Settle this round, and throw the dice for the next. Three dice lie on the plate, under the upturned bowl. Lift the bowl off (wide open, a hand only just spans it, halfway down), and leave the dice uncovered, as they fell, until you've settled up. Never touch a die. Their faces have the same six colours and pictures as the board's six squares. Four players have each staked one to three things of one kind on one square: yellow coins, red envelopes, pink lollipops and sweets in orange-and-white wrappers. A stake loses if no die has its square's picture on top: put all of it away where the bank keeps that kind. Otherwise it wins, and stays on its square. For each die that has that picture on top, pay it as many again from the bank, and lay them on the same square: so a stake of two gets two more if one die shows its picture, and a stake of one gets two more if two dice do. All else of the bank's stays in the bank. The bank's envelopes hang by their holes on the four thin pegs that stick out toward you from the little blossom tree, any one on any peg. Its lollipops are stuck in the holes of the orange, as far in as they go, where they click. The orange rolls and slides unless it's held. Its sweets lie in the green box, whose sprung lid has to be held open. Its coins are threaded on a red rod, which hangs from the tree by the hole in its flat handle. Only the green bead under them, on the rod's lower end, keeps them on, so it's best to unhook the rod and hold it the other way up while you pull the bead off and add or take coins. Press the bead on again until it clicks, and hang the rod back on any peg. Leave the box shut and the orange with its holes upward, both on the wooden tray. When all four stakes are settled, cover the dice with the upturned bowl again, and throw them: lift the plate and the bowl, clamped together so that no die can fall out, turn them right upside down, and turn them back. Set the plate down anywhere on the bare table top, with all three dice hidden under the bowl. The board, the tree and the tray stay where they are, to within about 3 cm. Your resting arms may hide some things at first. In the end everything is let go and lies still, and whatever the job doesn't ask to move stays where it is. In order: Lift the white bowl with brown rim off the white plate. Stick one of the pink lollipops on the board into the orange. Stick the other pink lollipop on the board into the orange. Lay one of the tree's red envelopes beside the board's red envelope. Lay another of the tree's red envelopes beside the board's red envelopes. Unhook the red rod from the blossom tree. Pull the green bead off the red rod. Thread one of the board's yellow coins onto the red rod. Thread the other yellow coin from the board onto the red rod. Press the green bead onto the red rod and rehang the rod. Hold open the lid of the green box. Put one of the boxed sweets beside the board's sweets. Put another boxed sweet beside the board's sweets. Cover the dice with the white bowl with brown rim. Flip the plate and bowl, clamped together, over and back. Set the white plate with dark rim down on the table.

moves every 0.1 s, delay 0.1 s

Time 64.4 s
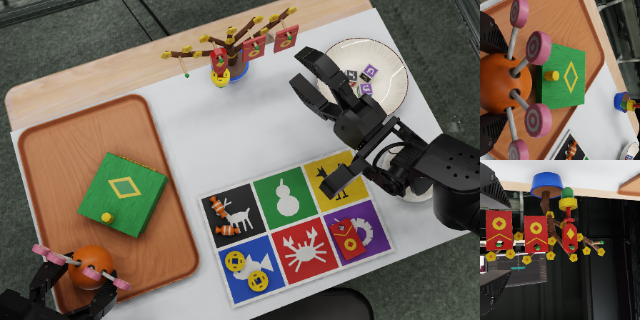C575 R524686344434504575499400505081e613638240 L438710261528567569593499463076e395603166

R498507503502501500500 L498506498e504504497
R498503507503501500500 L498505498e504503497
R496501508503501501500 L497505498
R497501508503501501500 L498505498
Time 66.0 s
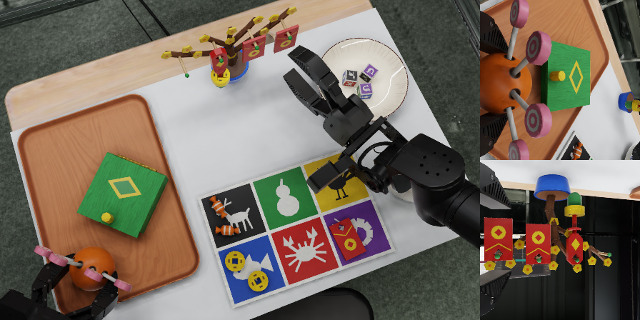C575 R522689349436500577500400500081e605641243 L437712260528568568593500462076e396605166

hold
hold
R499500503 L500500500500500500520
R498500507 L500500500500500500520
R496500513 L500500500500500500518
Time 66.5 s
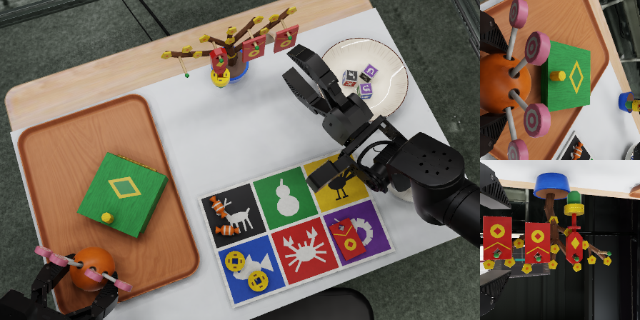C575 R521689350435500576500400500081e604641244 L437712260528568568593500462087e396604166

R494500517499500500500 L500500500500500500508
R494499518 L498496496
R496500516 L497492493
R497501511 L493485484
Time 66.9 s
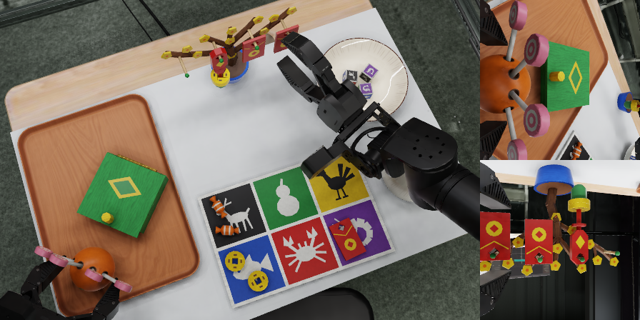C575 R519688356435500576500400500081e601641248 L437710259528567568593500462095e396602165

R499501506 L491481479
R500501503 L493488483
R500502502 L494490486
L495488488
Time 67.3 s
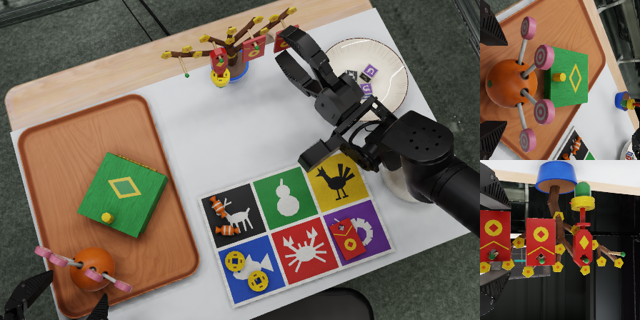C575 R518688358435500576500400500081e599641249 L434704253528567569593500462095e397594161

L495490488
L496492490
L497494492
L498496494
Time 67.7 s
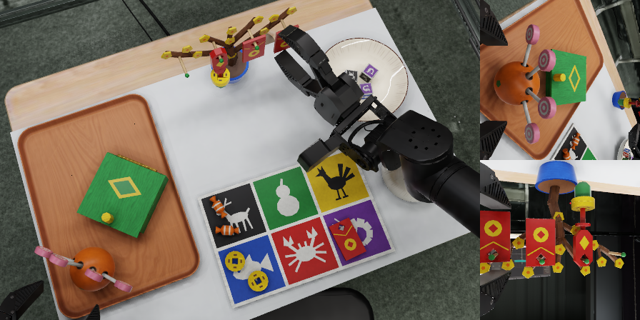C575 R518689358435501576500400501081e599641250 L432700249528567568593500462095e398589159

R500500500500500500460 L498496495
R500500500500500500460 L498495495
R500500500500500500460 L498495495
R500500500500500500460 L498496495
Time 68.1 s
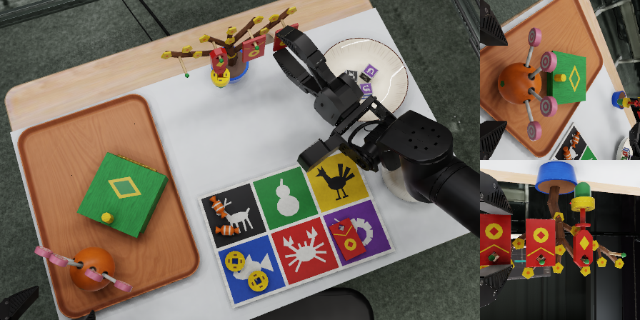C575 R518689358435501576500400501067e599641250 L432698247528567568593500462095e399587159

R500500500500500500460 L499498496
R500500500500500500460
hold
hold
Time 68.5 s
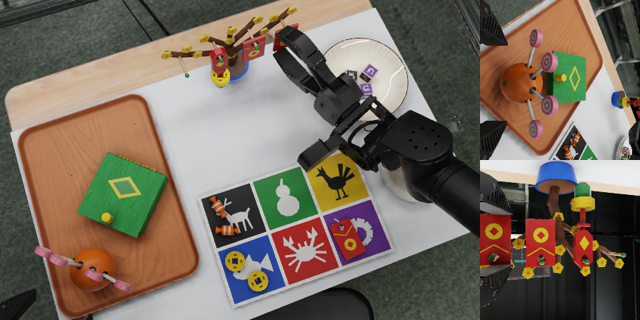C575 R518689358435501576500400501067e599641249 L431698246528568568593500462095e399585158

R500499500
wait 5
R500501499
R501502498
R501502497
R501502495
R501502494
R502502494
R502501494
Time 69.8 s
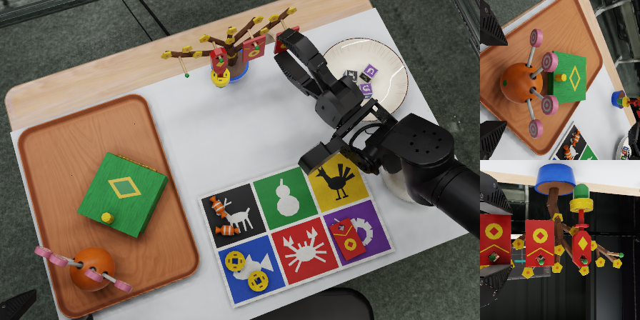C575 R519689356435501576500400501067e600641248 L431698246528568568593500462095e399585158

R502500494
R501501494
R502501494
R502501493
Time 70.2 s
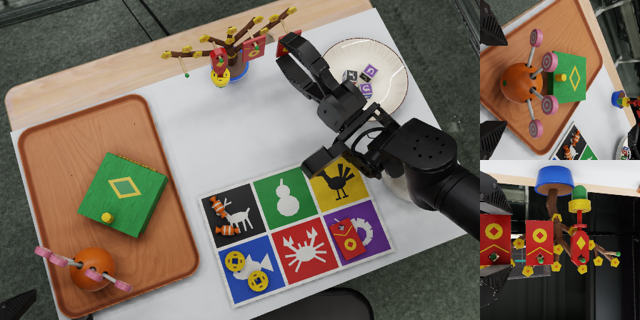C575 R520689354435500576500400501067e602641247 L431698246528568568593500462095e399585158

R503502492
R502502493
R501501494
R501500494
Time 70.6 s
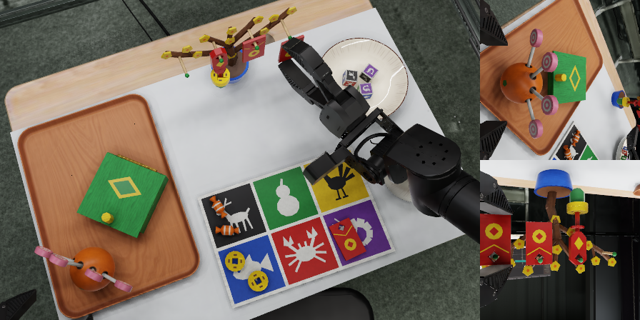C575 R521689352436500576500400501067e603641245 L431698246528568568593500462095e399585158

R501501495
R500502498
hold
hold
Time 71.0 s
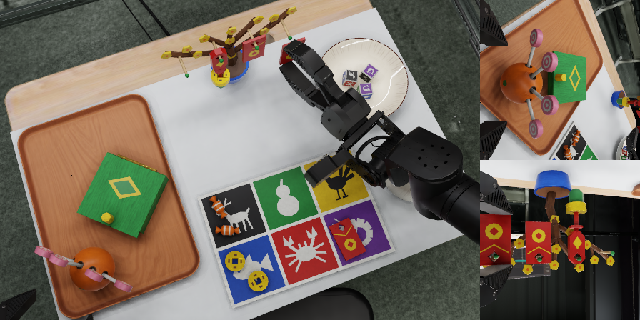C575 R521689351436500576500400501067e605641243 L431698246528568568593500462095e399585158

R502501493
R505501486499499499490
R509505475494499497490
R513506468490500496490
R508503478494500498490
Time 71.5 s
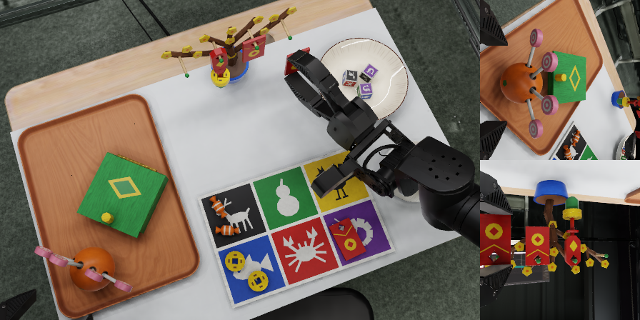C575 R525690343436509576496400509067e612638239 L431698246528568568593500462095e399585158

R508504478491500497490
R512507473485501495490
R515507467483500494490
R513506467482500494490
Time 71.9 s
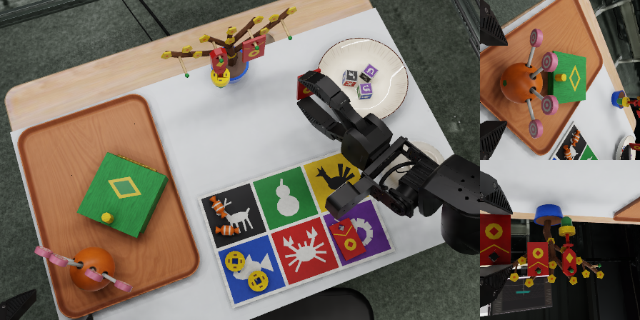C575 R530694333437528573489404527067e622632232 L431698246528568568593500462095e399585158

R514505468482500494490
R513505467483500494490
R514506468483500493490
R513507468483500494490
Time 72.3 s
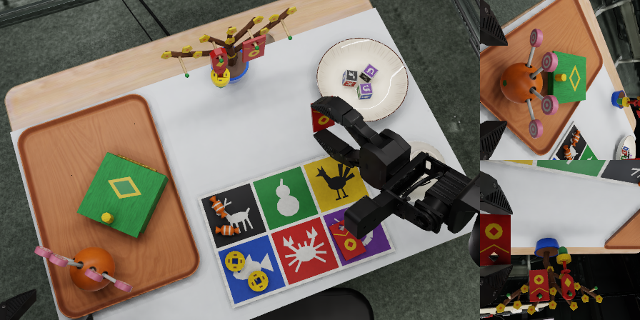C575 R536697320442553562479417552067e631622228 L431698246528568568593500462095e399585158

R513506469483500494490
R514506468482500493490
R514505469483500494490
R513505470483501494490
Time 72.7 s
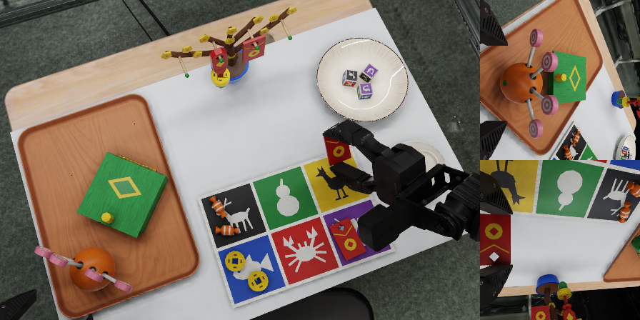C575 R543701306449573545472436571067e636614227 L431698246528568568593500462095e399585158

R514506470483501493490
R512504471484500494490
R514504472483500494490
R514504472483500494490
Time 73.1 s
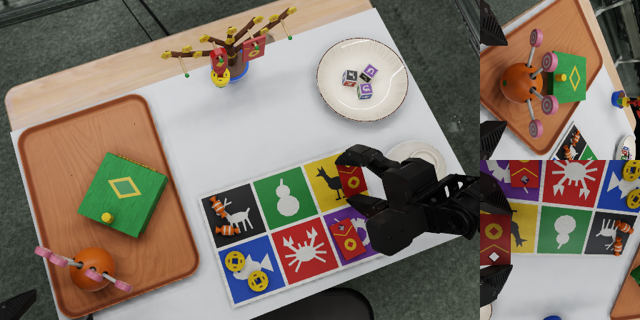C575 R549704293458588524466461586067e638610227 L431698246528568568593500462095e399585158

R513504473484500494490
R513505472483501493490
R513506473484501493490
R509506475486500495490
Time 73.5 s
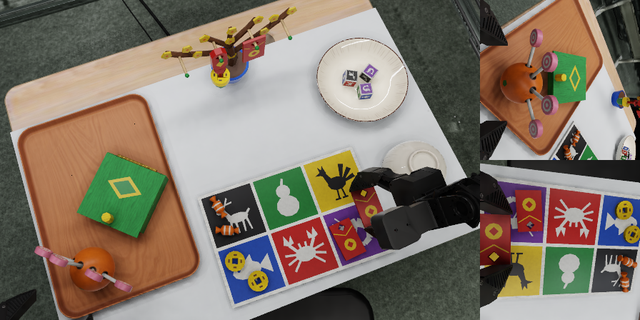C575 R556707281469595501464487593067e638609228 L431698246528568568593500462095e399585158

R505504485491500498490
R503509493495500499490e496510498
R504514494496500498490e495513498
R503516493496501498490
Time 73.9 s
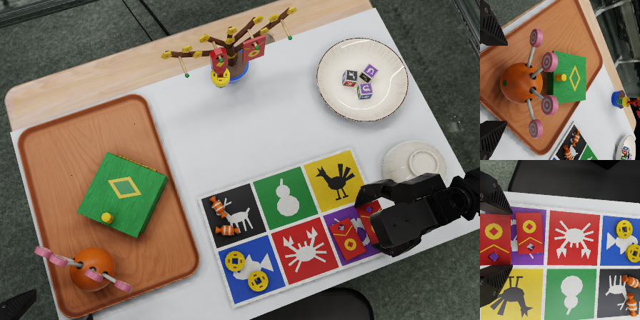C575 R558710275472596491464498593067e637611228 L431698246528568568593500462095e399585158

R502510497
R501509499
R501509500
R501509499
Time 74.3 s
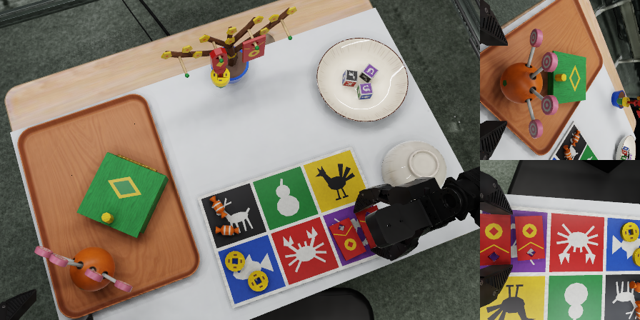C575 R558714274473596489465501594067e636614228 L431698246528568568593500462095e399585158

R501509500
R501509500
R500506500
R500505500
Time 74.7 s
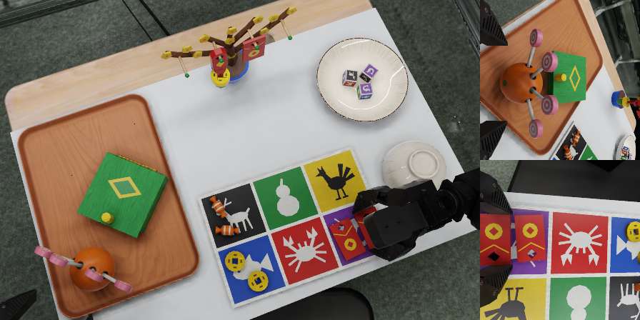C575 R559716274473596489465501594067e635616228 L431698246528568568593500462095e399585158

R501506500
R501505500
R501503500
hold
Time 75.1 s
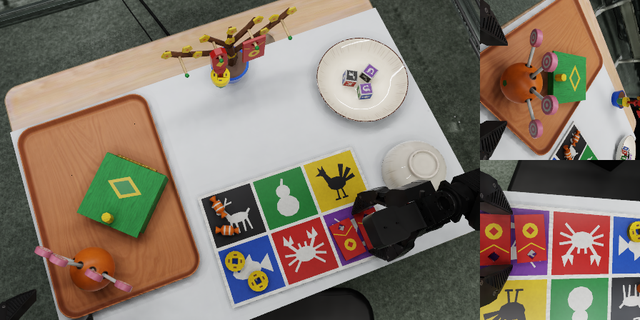C575 R559717274473596489465501594067e635616228 L431698246528568568593500462095e399585158

hold
R500501500501499500514
R500501500501499500513
R501494500500500500511
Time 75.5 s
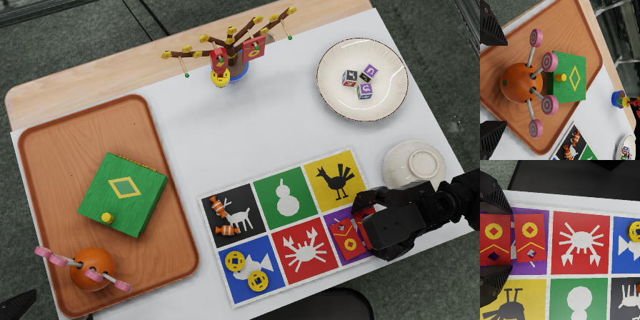C575 R558718274473596489464500593075e635616228 L431698246528568568593500462095e399585158

R500487501500500500505
R494479508505500502500
R488475515509499504500
R484480519513498506500
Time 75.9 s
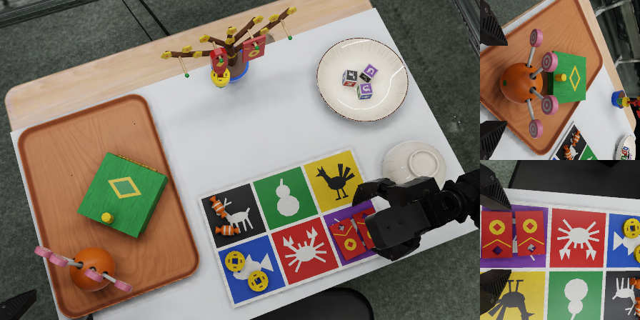C575 R557711278471596496464493593079e637613228 L431698246528568568593500462095e399585158

R479486524516498508500
R480490525517498508500
R480490526517498508500
R481491525517498508500
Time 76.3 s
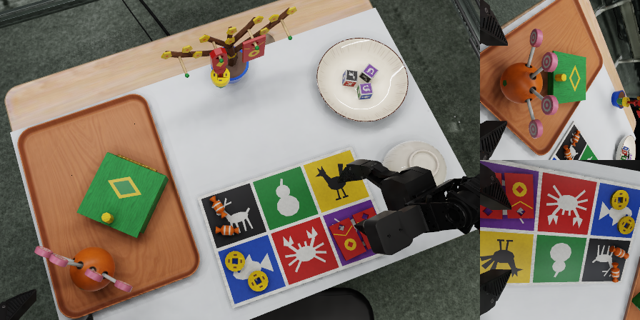C575 R547705289459589518464465587079e637612226 L431698246528568568593500462095e399585158

R480491526517499508500
R480492525516499507500
R479492525517498507500
R479492526517498508500
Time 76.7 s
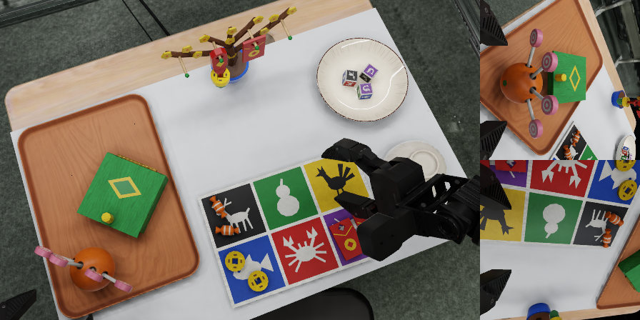C575 R540701300449578537468443576079e636615226 L431698246528568568593500462095e399585158

R479493525516498508500
R480492525517498508500
R479491526517498508500
R480492527517499507500
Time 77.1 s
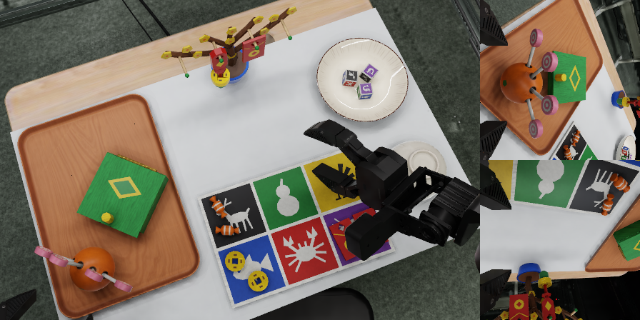C575 R530697312438556555476420555079e631623226 L431698246528568568593500462095e399585158

R479491528517499507500
R479491527517498508500
R479490529518498508500
R480491529517499507500
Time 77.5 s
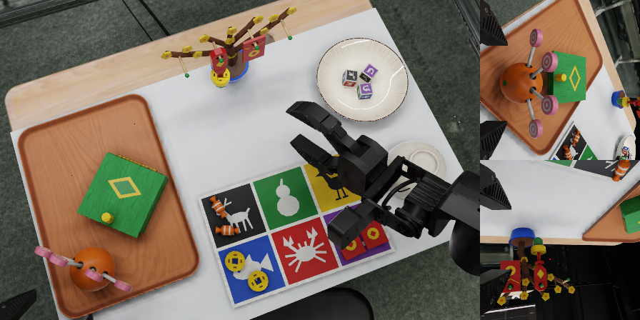C575 R522693322432535564484407534079e624631229 L431698246528568568593500462095e399585158

R479490528517499508500
R487494517510499504500
R490497515508499503500
R488493518511499504500
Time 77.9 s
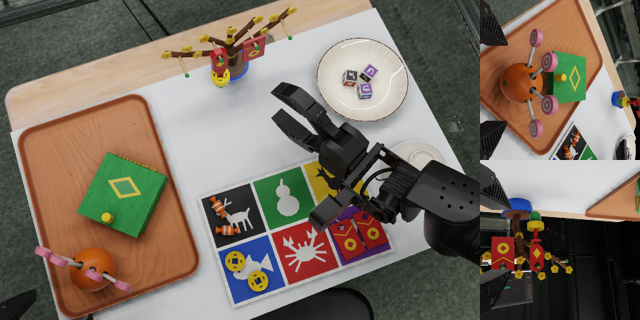C575 R514689331428514568494401513079e614639234 L431698246528568568593500462095e399585158

R487495518510499504500
R492496510505499502500
R495498509503499501500
R494497510503499501500e488505505
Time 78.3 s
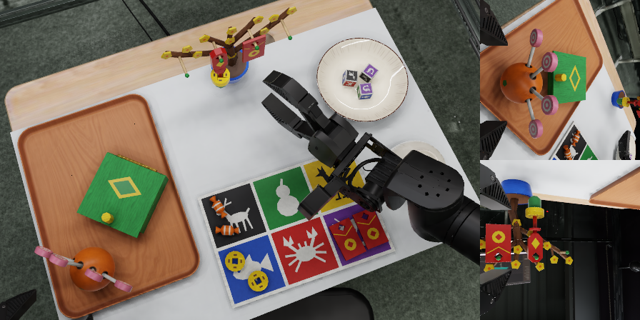C575 R511688336427504568498400504079e608642238 L431698246528568568593500462095e399585158

R494497511503500501500e488505505
R497497509
R496498507502500501500
R496497506
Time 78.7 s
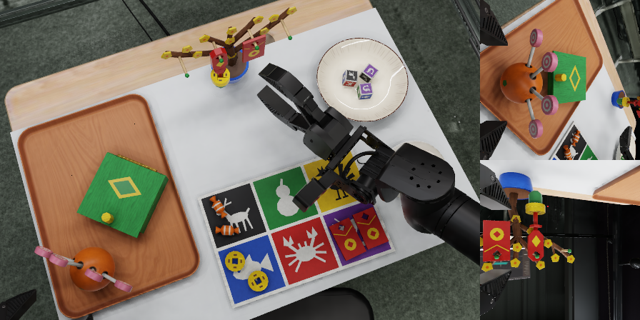C575 R509687340427501569500400501079e604643240 L431698246528568568593500462095e399585158

R496499506
R497499507
R497498506
R498498503
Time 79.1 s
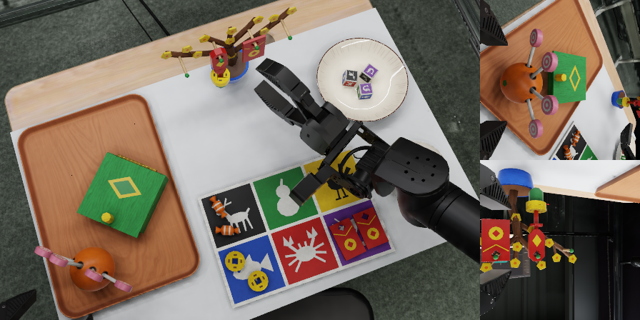C575 R508688342427501569500400501079e602643241 L431698246528568568593500462095e399585158

R499498500
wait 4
R499499503
R498499505
R497499510
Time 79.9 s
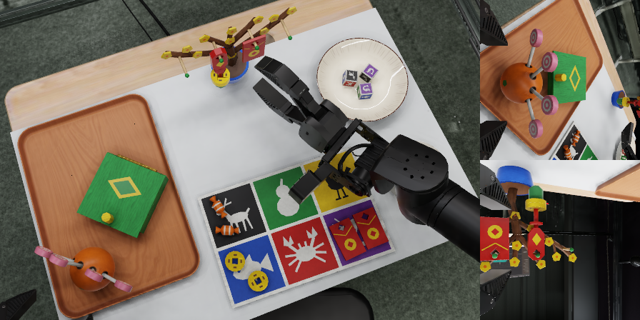C575 R507687343427500568500400501079e601643243 L431698246528568568593500462095e399585158

R495500514
R497500511
R498499509
R498500509
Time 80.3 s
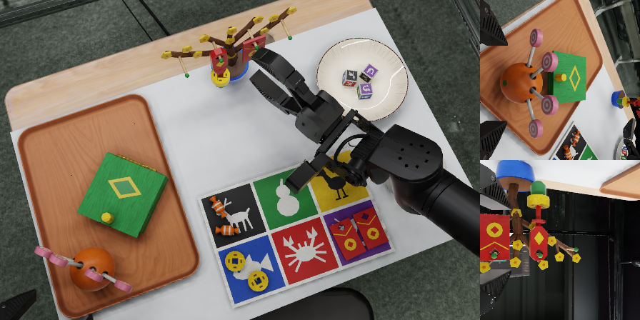C575 R506687347427501568499400500079e599643245 L431698246528568568593500462095e399585158

R497499510
R498499507
R499500506
R498501507
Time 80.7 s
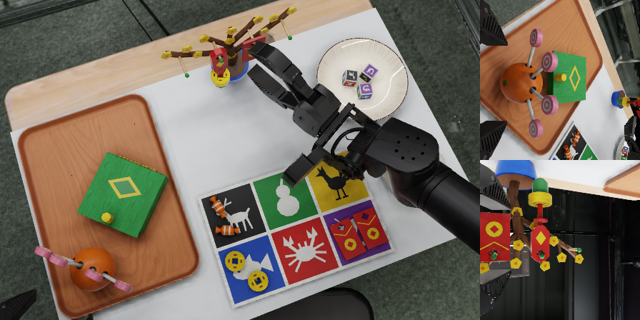C575 R505687349427501568499400500079e597643248 L431698246528568568593500462095e399585158

R498500507
R498499506
R500500505
R500500503
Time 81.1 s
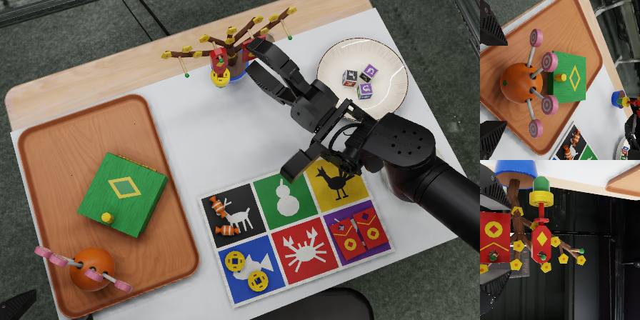C575 R504687351427501568499400500079e595643249 L431698246528568568593500462095e399585158

hold
R500500501500501501460
R500500502500501501460
R500501501499501500460
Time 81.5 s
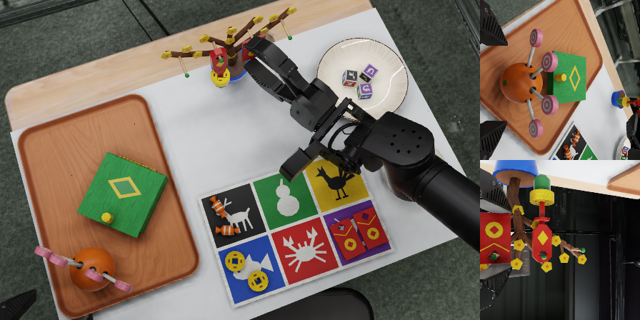C575 R504687351427500568500400500067e595643249 L431698246528568568593500462095e399585158

R501500501499501500460
R501499500500500501460
R501500500500500500460
hold
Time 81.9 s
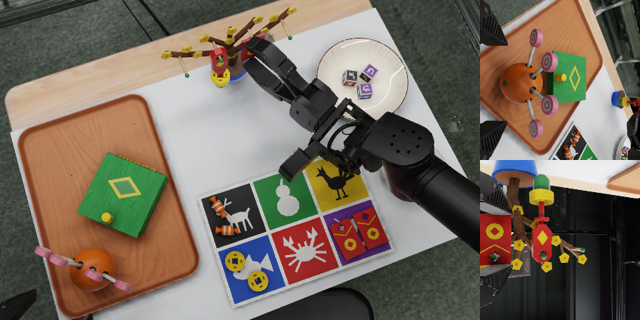C575 R504687352427501569500400501067e595643249 L431698246528568568593500462095e399585158

hold
hold
R500499500
hold
hold
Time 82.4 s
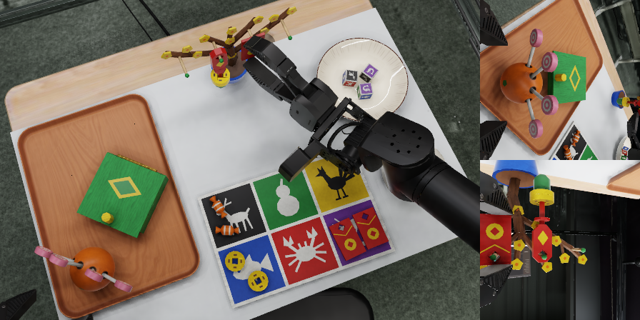C575 R504687352427500569500400500067e595643249 L431698246528568568593500462095e399585158

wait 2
R500501499
R501502499
R501502497
R502502496
R501501495
R501500495
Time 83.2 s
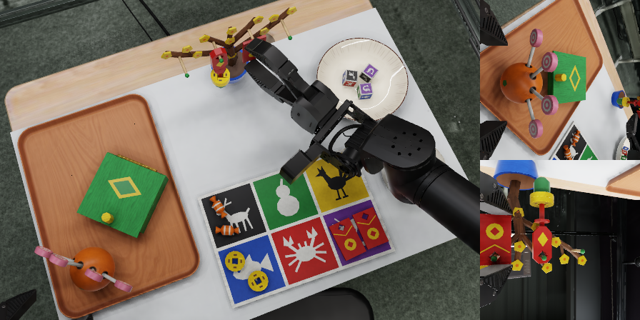C575 R504687350427501569500400501067e596643248 L431698246528568568593500462095e399585158

R501500494
R502501494
R502501494
R502500495
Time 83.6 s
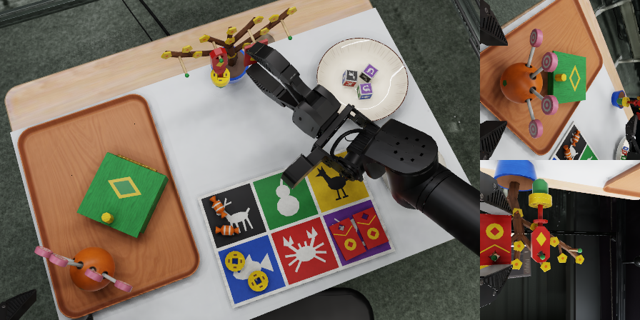C575 R505687348428500569500400501067e597643246 L431698246528568568593500462095e399585158

R502500494
R502500493
R501501494
R501501494
